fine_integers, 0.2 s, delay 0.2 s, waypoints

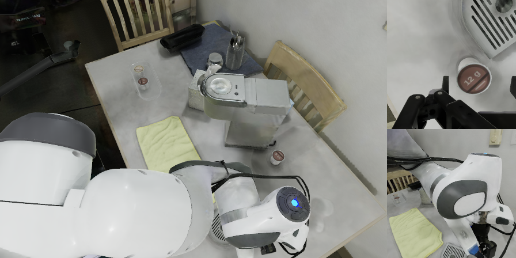R 522 -327 64, 0 1 -100, 36 93 1, 78. Camera 291 -336 888, 27 44 -86, 86 -51 0
52213,-32748,6411,5716,30854,102,7826

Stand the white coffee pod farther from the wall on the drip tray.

52744,-33284,4979,5401,30974,10,6611
